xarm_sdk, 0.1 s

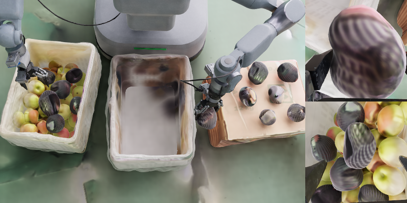R 293 -498 297, 39 21 -90, 7 -98 -19, 101. L 433 233 372, 32 -16 -93, -38 88 -28, 83. Camera 933 -4 1924, -34 1 -94, -2 100 2
right.set_servo_cartesian([293.0, -497.9, 297.5, -167.8, -23.6, -0.7])
right.set_gripper_position(850)
left.set_servo_cartesian([433.0, 232.8, 372.4, -163.3, 12.9, -152.8])
left.set_gripper_position(699)

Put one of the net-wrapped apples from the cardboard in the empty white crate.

right.set_servo_cartesian([296.1, -493.7, 286.2, -169.5, -23.2, 5.0])
left.set_servo_cartesian([439.9, 203.3, 375.2, -162.6, 15.8, -157.1])
left.set_gripper_position(354)
